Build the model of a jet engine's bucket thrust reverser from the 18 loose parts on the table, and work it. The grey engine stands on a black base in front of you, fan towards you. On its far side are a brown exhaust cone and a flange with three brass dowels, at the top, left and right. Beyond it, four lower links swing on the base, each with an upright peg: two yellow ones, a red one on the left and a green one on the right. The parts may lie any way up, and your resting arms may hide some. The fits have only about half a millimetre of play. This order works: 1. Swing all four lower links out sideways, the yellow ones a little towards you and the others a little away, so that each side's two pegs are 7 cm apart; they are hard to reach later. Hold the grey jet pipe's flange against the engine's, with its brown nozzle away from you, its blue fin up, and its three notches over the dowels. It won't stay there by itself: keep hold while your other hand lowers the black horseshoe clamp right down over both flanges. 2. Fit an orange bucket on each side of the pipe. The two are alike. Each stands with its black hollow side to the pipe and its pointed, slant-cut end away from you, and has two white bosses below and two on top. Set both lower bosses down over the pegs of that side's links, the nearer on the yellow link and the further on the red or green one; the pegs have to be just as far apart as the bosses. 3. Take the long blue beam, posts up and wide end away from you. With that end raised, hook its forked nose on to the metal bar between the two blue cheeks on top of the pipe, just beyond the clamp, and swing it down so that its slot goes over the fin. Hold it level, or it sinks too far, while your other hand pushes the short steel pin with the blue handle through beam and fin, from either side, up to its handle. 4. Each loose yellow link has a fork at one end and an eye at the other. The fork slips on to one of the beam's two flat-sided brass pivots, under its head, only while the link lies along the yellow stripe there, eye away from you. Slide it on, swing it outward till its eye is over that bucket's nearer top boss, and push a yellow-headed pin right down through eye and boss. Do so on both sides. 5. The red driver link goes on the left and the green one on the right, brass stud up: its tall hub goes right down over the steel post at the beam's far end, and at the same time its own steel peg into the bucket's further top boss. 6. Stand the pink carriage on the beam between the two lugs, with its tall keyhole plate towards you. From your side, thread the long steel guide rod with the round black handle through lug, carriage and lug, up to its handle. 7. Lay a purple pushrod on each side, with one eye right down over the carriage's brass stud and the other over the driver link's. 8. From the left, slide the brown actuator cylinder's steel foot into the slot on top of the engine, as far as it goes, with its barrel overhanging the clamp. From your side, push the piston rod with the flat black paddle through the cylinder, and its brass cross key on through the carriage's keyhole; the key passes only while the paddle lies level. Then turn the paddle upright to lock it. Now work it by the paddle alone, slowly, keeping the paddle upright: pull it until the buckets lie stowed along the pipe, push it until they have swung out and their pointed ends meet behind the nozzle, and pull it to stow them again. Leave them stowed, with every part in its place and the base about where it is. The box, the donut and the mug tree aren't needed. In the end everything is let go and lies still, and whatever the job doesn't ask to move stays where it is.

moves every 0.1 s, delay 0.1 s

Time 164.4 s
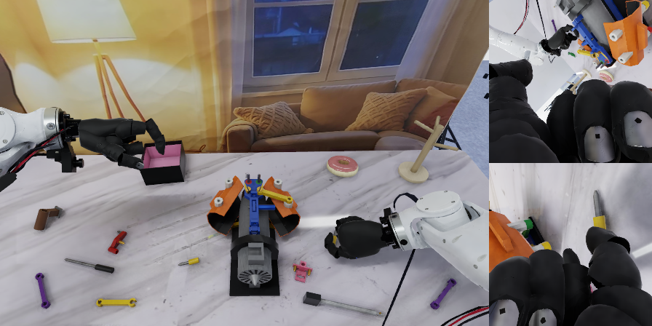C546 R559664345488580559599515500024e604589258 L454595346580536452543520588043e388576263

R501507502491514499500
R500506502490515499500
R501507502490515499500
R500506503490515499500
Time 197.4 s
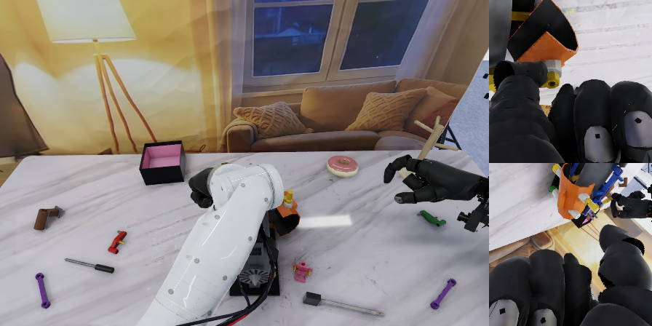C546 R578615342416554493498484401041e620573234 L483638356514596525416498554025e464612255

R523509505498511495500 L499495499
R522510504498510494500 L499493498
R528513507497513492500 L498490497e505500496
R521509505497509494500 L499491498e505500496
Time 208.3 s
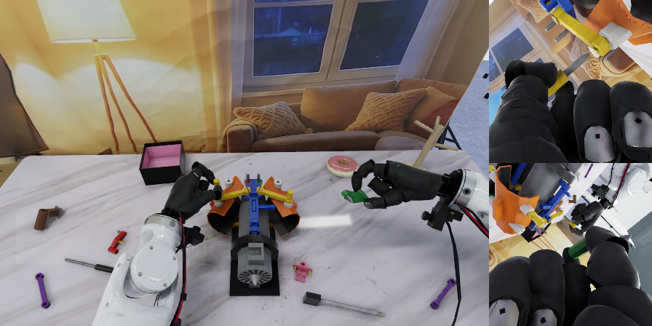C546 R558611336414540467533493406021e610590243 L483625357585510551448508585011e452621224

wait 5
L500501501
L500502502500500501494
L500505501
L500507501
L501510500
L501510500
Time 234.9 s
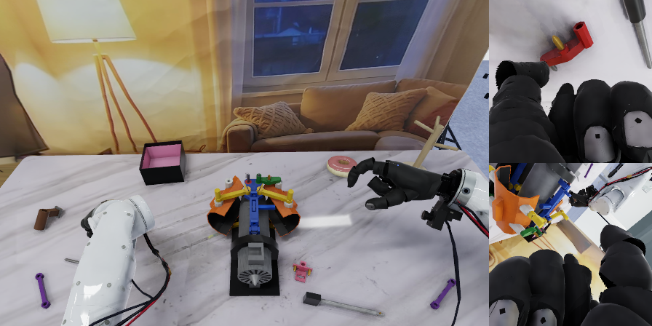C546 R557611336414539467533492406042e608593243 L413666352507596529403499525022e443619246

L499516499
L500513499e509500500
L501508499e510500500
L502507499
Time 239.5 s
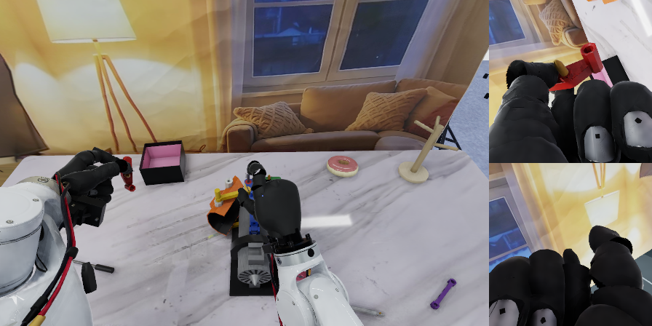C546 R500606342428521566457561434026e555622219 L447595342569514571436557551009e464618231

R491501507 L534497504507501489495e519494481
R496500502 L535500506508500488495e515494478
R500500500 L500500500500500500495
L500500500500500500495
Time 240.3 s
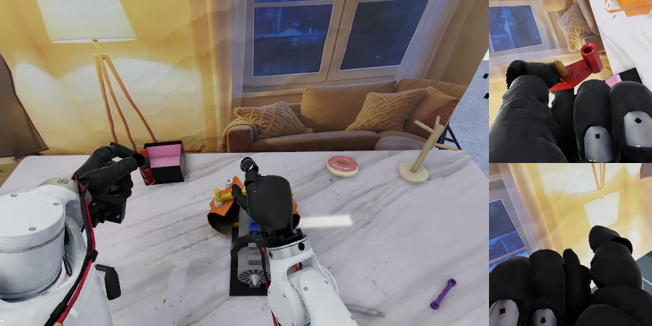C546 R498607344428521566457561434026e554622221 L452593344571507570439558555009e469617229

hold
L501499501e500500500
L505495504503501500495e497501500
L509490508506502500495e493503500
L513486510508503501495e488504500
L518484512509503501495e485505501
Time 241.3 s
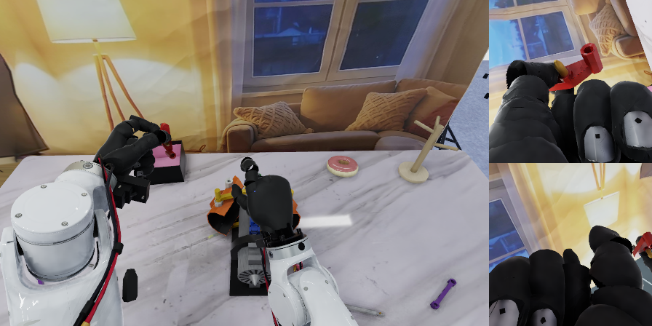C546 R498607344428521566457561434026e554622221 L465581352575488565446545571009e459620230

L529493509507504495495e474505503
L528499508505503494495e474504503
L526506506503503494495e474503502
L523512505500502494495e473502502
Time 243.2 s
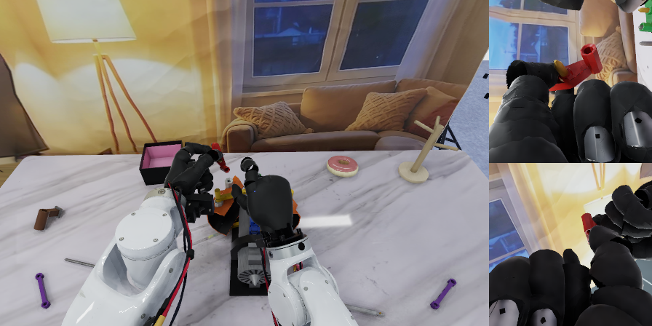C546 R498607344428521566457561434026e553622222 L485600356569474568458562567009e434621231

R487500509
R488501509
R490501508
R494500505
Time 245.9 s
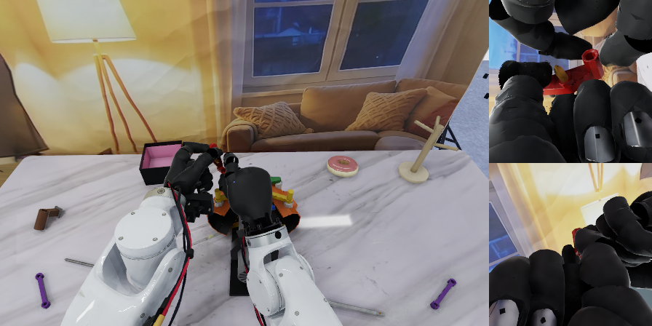C546 R489606349428520567456561434009e548622228 L484600356569474568458562566019e434621231

R502501501
R502500501 L500501499
L501502499
L501503498
L502504497
L499502497
L495499497
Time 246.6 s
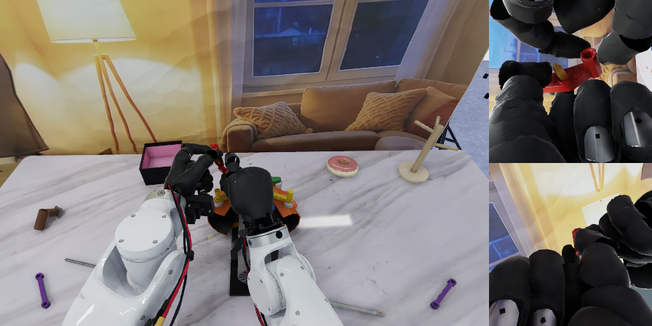C546 R490607350428521567456561434009e548622228 L485601356569474568459562566019e433621230

L490497497
L487497497
L482494496
L479493496
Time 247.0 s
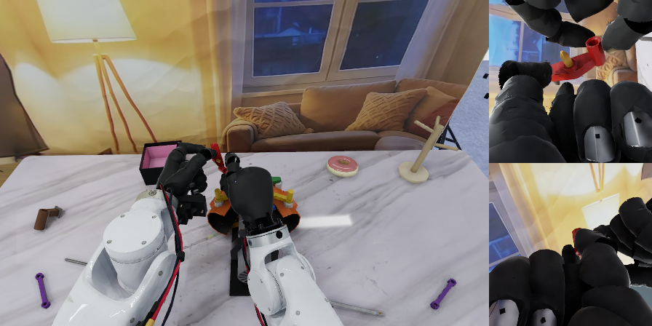C546 R490607350428521567456561434009e548622228 L481599355569473568459562566019e431621229

R501501503497497496495 L483495497501504503524
R503501507495494493495 L490498497502508506524
R507498510494492490495 L490499498504512508513
R507498512493490487495 L489498498506514509500
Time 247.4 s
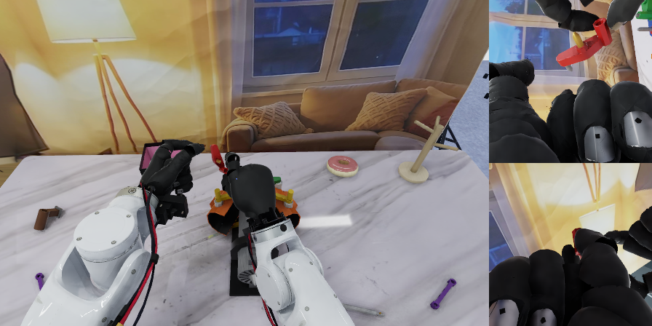C546 R490608352426532559467559426009e552622231 L476597353578475558464558573042e421618229

R508497513493490486495 L486500499506514510500
R508497514493490486495 L487500499505515511500
R508498514493489486495 L486500499505515511500
R508499514493489486495 L486499500506515510500
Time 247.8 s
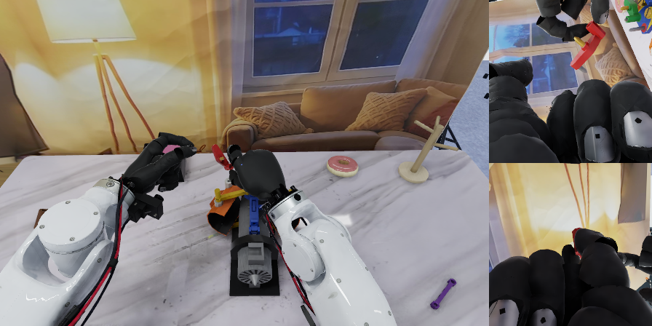C546 R493610356426551544488554417009e559620238 L472596351590482540473548583043e408613232

R508500515493490486495 L486500500506515510500
R508501515492490486495 L486500500506514510500
R508502515492490486495 L486500500505514510500
R508502515493490486495 L487500500505515510500
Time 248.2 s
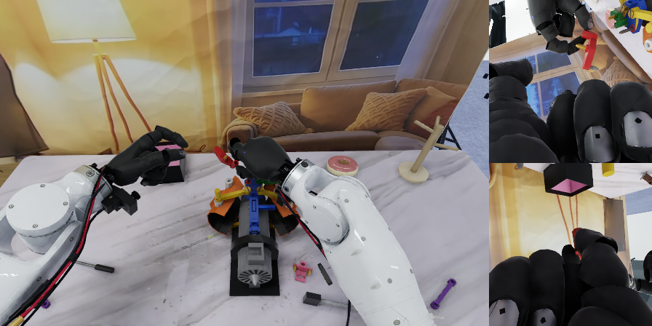C546 R496612361434572522514541410009e566615252 L468596350599493514489537592043e398604237

R507504514492490486495 L487500500506515510500
R505505514492489486495 L487500500506515510500
R505505513492489486495 L487500500505515510500
R505506513492490485495 L487499501505515510500
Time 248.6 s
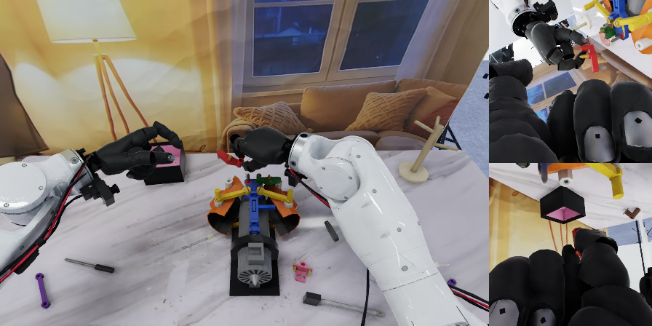C546 R498614365445584505533526409009e568608264 L464595349600504493505530595043e393599244

R505507512492490485495 L488499501506515510500
R504508511491489486495 L488499501506514510500
R503509511492490487495 L488499501506514510500
R502511511492490487495 L488498501506515510500
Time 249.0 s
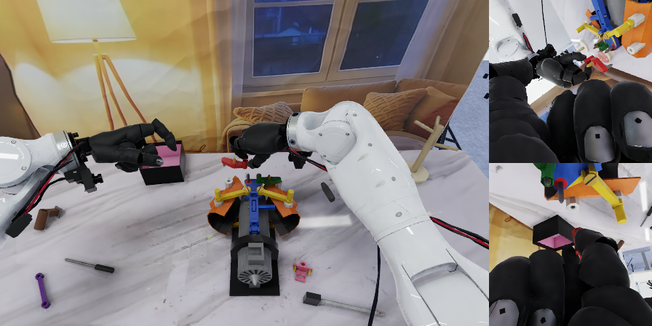C546 R500619369466593485551504414009e566596278 L460596347593521469526523594043e393593253

R501512507495494493495 L490498502505512507500
R500511504e502489507 L493498502503508505500
R501512501e507496501 L495499501502506504500
R502512500 L497499501502505503500
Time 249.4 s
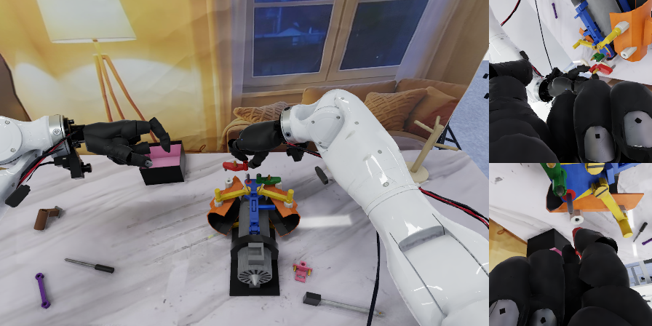C546 R500623370472594479556498417009e564589284 L457595347586530459536521591043e394590260

R501508501 L498499501501504502500
R500504500 L496500500501504502500
L494500499501504502500
L493499499501503502500
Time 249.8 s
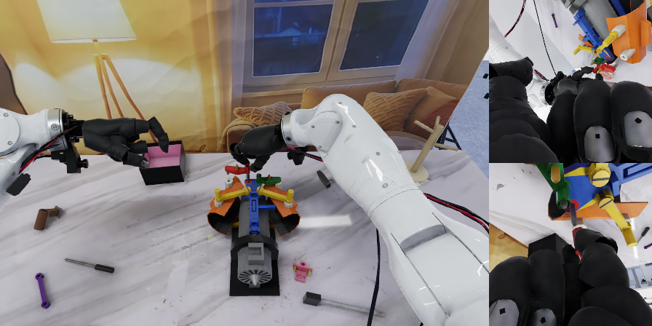C546 R501625371473594479555497417009e564589284 L455595347582534454541520589043e395588263

Re507496501 L495499499501502502500
Re507496501 L497500500
R502501501 L498501500
hold
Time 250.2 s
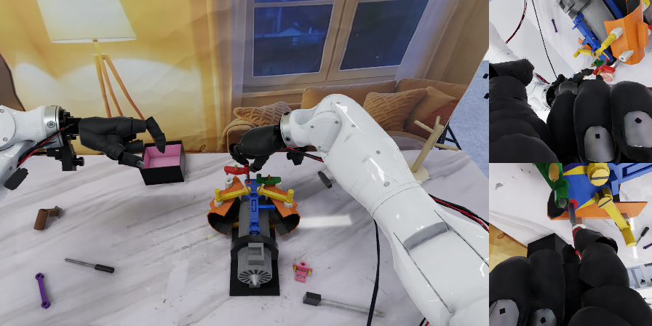C546 R501625371473594479556497417009e565588284 L454595347580536452543520588043e395587264

hold
hold
hold
hold
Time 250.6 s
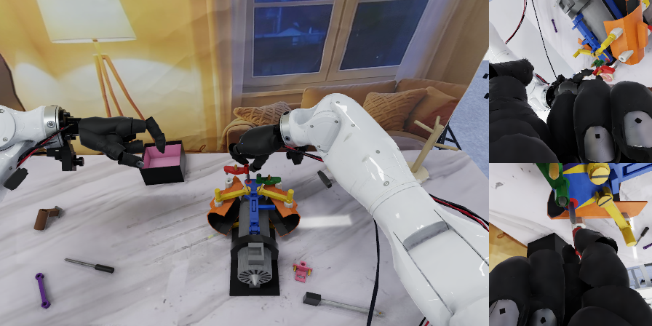C546 R500625371473594479556497417008e565587284 L454595347580536452543520588043e395587264

hold
hold
R502501501499498501495
R504501503497495503495
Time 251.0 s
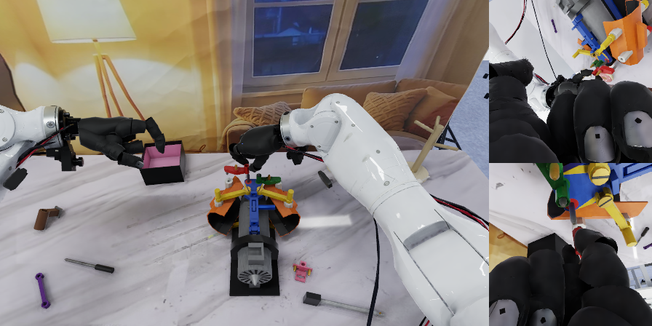C546 R501625371473594478556497417008e565587285 L454595347580536452543520588043e395587264

R502501503497497502495
R500501502
R499503500
R499506499e504495502
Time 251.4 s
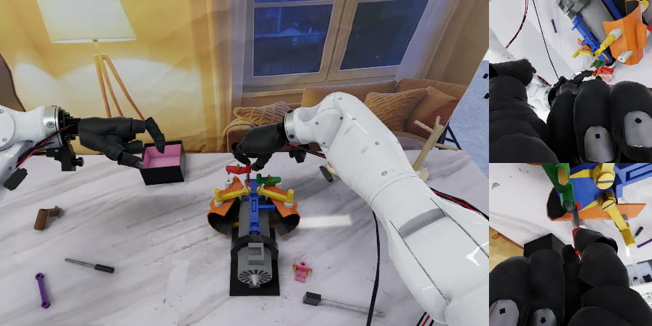C546 R502626372471592475559496419008e564584287 L454595347580536452543520588043e395587264

R499507499e504495502
R503509500
R501508500
R499508499
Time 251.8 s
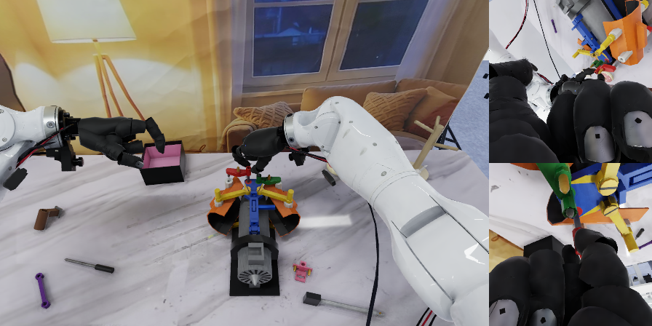C546 R502628372471592475559497419008e564583287 L454595347580536452543520588043e395587264

R499508499
R500509499
R500506499
R500503499e503497501
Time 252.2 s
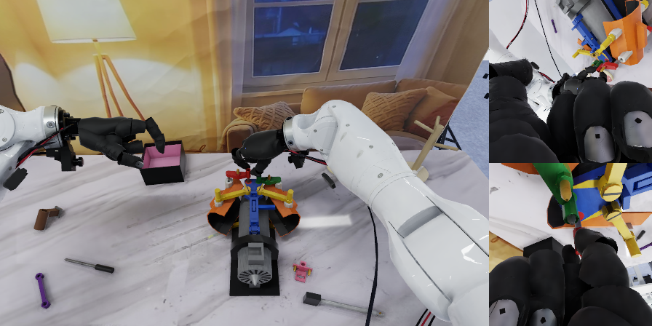C546 R501630372471593475559497419008e564583287 L454595347580536452543520588043e395587264

R500502499e503496501
R502502500
R500501500
hold
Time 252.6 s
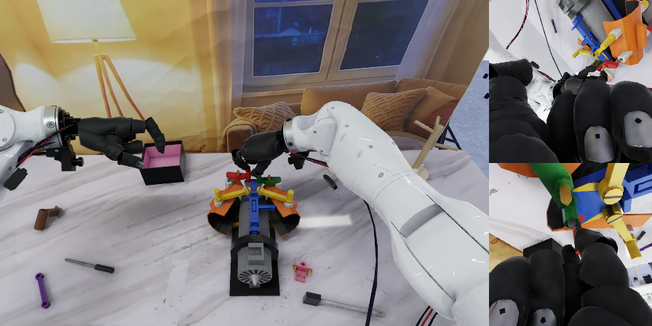C546 R502631372472593475559496419008e565582287 L454595347580536452543520588043e395587264

hold
hold
R500500499502500501495
R500501499505500501495
R500504498504500501495
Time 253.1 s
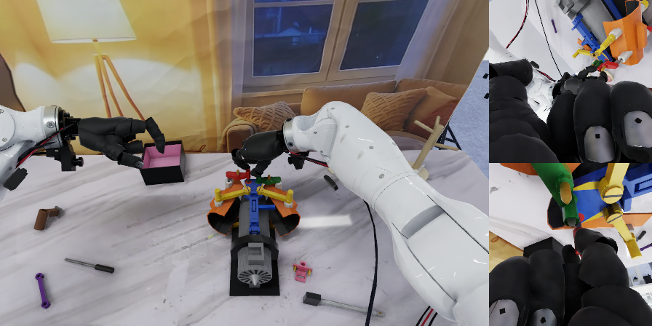C546 R501631372471593477559498419008e565583287 L454595347580536452543520588043e395587264

R500506499
R500507499
R500508499
R501509499e501495502
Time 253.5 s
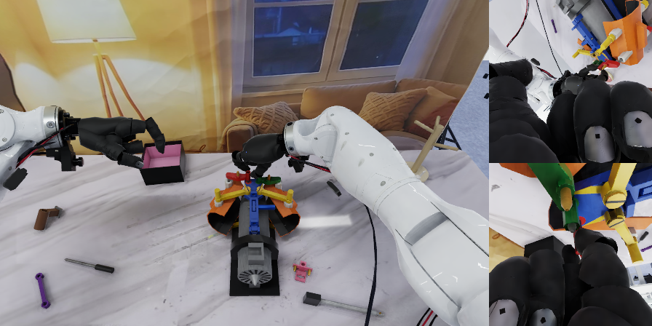C546 R501632372470593479559501419008e567584286 L454595347580536452543520588043e395587264

R501511499e502495503
R503511499499500497496
R504510498499500497496
R504509498
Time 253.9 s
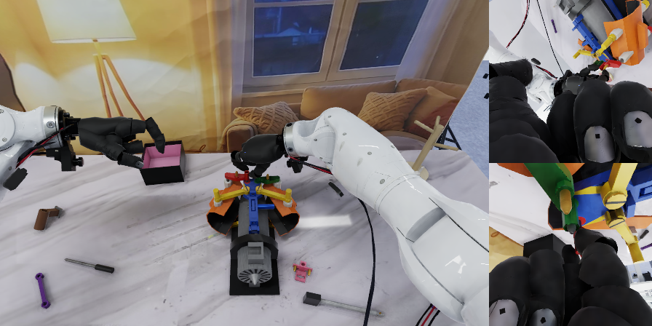C546 R500632372469593480559502420008e567582287 L454595347580536452543520588043e395587264

R504509498
R504509498
R504509498
R504509498
R504509498
R504509498
R504509498
R504509498
R504509498
R504509498
R502505498500500499496
R500501499
R500502499500500500517
R501502499500500500517
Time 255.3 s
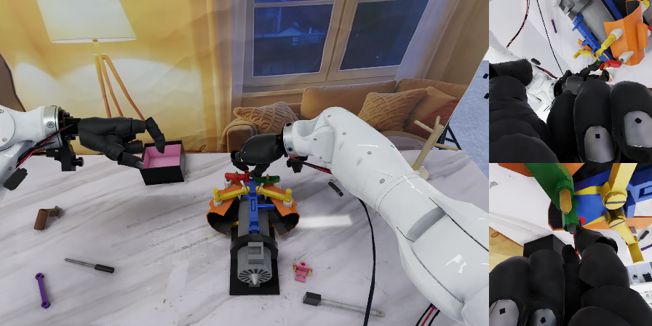C546 R500632372469593480559502420009e567582287 L454595347580536452543520588043e395587264

R501502499500500500510
hold
hold
hold
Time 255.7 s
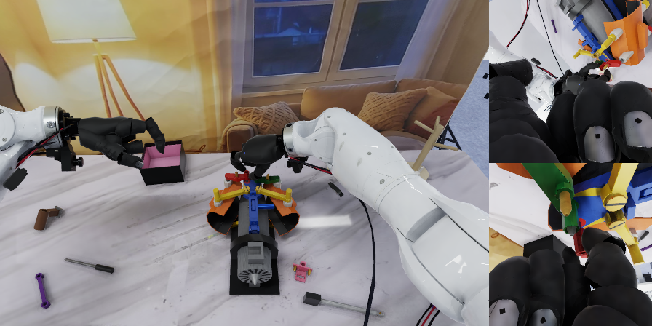C546 R501633372469593480559502420019e567582287 L454595347580536452543520588043e395587264

hold
R501500500
R502500501
R503500502
R504500503
R503495503
R502491503e505490504
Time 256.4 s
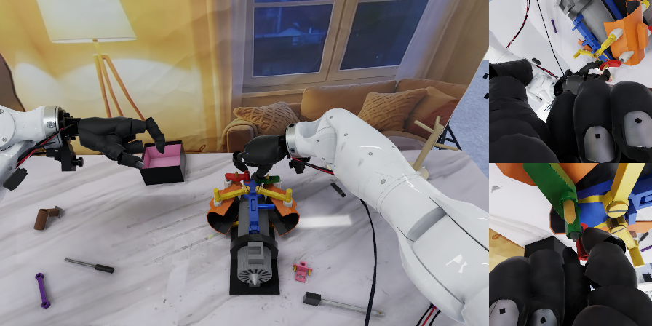C546 R502633372469593479560502420019e567582287 L454595347580536452543520588043e395587264

R504486504e507488504
R507485505
R504489503
R501494502
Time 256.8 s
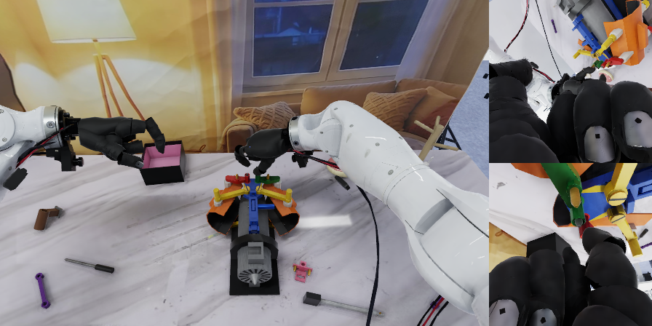C546 R504628373469593479559502420019e569579288 L454595347580536452543520588043e395587264

R500498501
R500498501
R500498501
R500498501
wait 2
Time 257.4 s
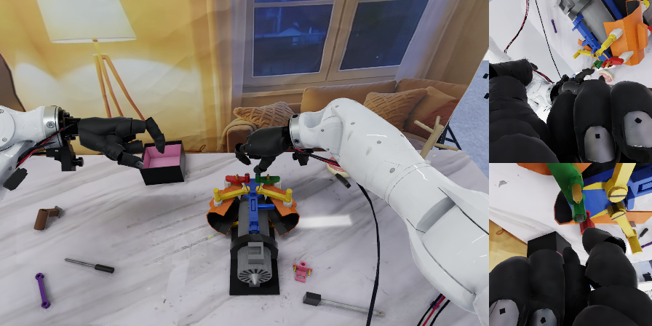C546 R504628373469593480559502420019e570579288 L454595347580536452543520588043e395587264

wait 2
R504493493500503501509
R509486487500507501509
R516487477500510501505
R519489470499511502500
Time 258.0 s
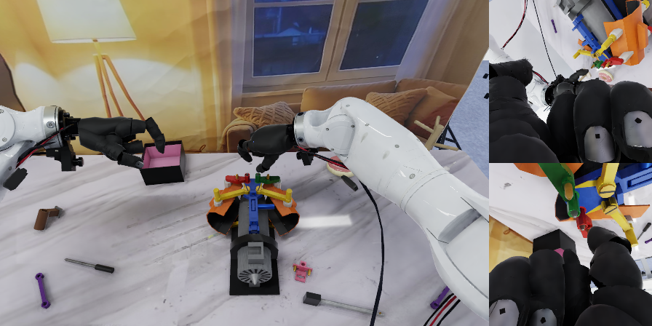C546 R507623370466592483551503414026e580581282 L454595347580536452543520588043e395587264

R517493472499509502500
R517498471500509502500
R519501469499511502500
R520503468499511501500
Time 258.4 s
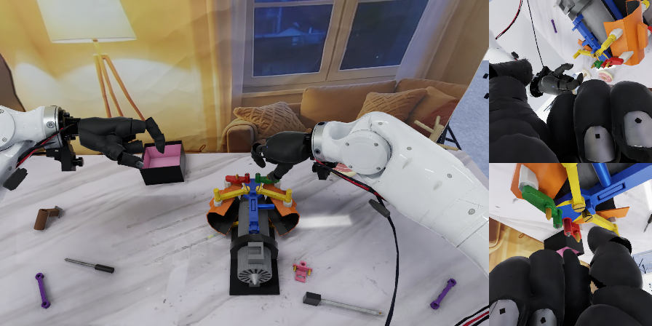C546 R514620361461591487538503408026e594585272 L454595347580536452543520588043e395587264

R518507469499511502500
R519511469499511502500
R518515470499511501500
R517518471499511502500
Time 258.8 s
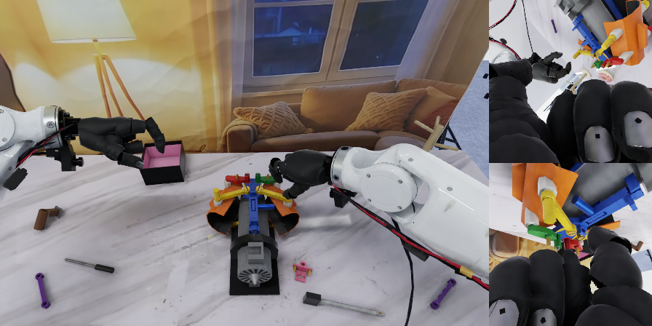C546 R522623350457590494522503402026e606586258 L454595347580536452543520588043e395587264

R516522471499511502500
R516523473498511501500
R513526476498511501500
R513529478499511502500
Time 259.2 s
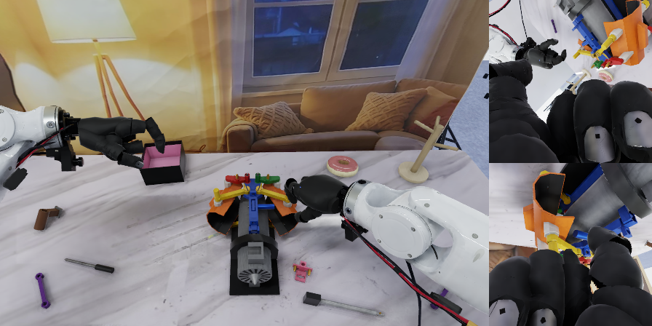C546 R529631340454589502502503400026e612585245 L454595347580536452543520588043e395587264

R512530478498511502500
R511534479498511501500
R508536481498511502500
R507536482498511502500
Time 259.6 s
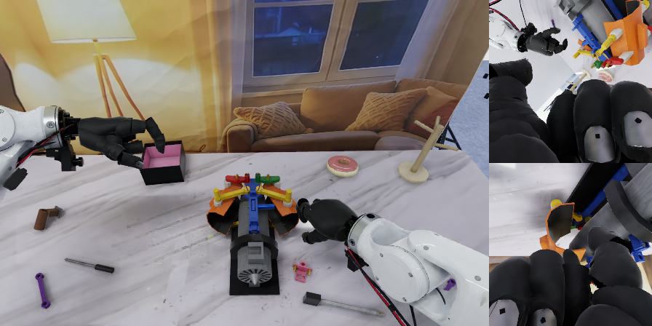C546 R534641335453588509488503401026e614585239 L454595347580536452543520588043e395587264

R505533485498509501500
R504530488498507501500
R503526491498505501500
R503522492499504501500
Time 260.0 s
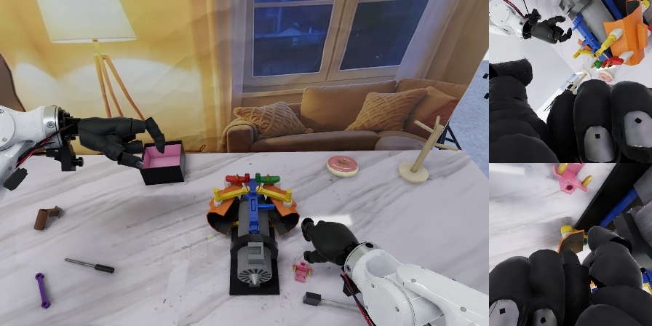C546 R536652330452587513475501403026e612589235 L454595347580536452543520588043e395587264

R502514494
R501513496
R500511498
R499511497
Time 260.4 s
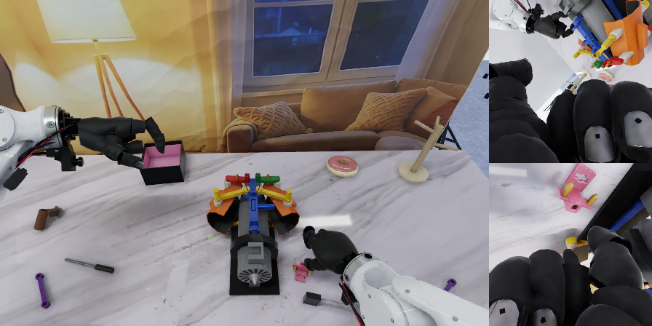C546 R537657329452586514473501404026e611591234 L454595347580536452543520588043e395587264

R499510497
R500510497
R500510497
R500509497
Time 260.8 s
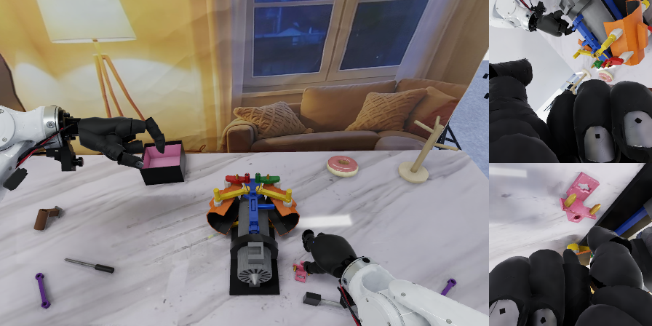C546 R537661329452586514473501404026e610593234 L454595347580536452543520588043e395587264

R499506497
R499503498
R499502498
R500502498
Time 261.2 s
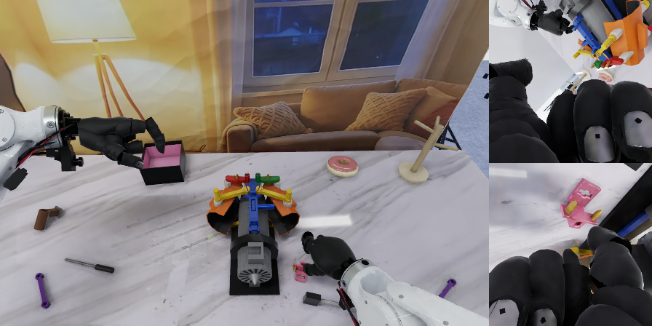C546 R537662329452586514473500404026e610593234 L454595347580536452543520588043e395587264

R500502498
R500502498
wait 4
R498506500
R497512501
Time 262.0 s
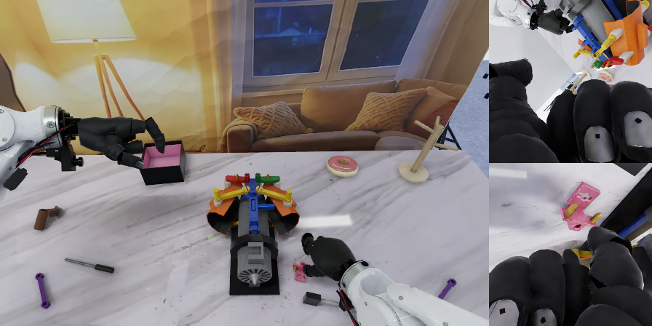C546 R537663328452586514473501404026e609594234 L454595347580536452543520588043e395587264

R497516500
R498515501499500499500
R498512501
R498506501
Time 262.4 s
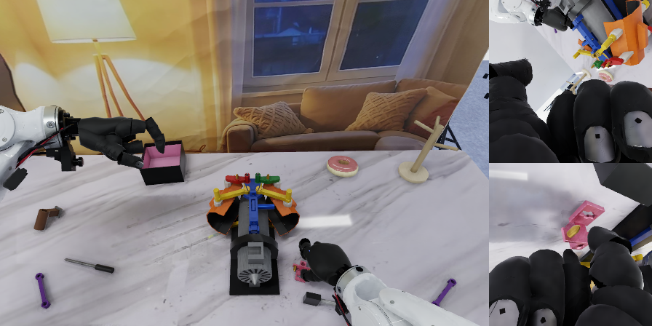C546 R536669328452587513473500404026e607597235 L454595347580536452543520588043e395587264

R499504501
R499505502
R499507502
R500504502
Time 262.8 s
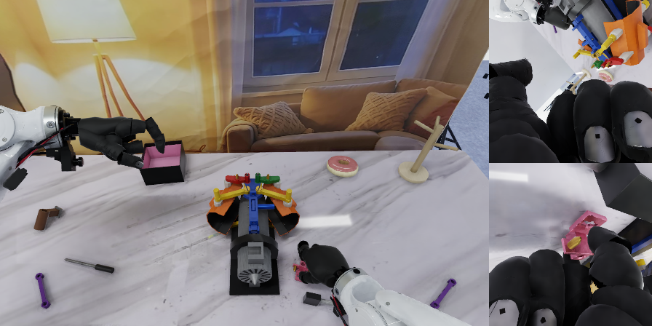C546 R535671328453587513473500404026e606598235 L454595347580536452543520588043e395587264

R497500502501500500491
R495498503501500500491
R495498503500500500478
R498498503500500500481
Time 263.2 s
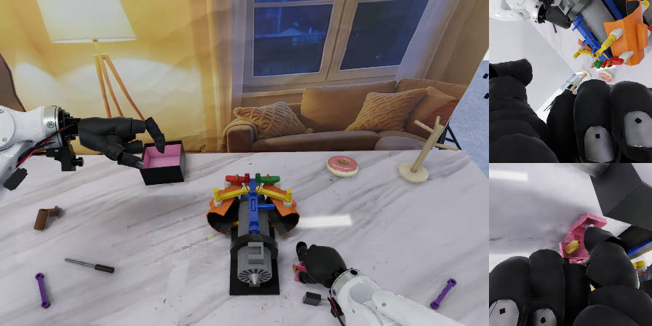C546 R534672328452587513473500404017e605599235 L454595347580536452543520588043e395587264

R499498502500500500491
R499499501500500500491
R499499501500500500491
R499499501
R500498502
R500499501
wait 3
R500485500 L505500498504502503495
R500471500 L510500496508504505495
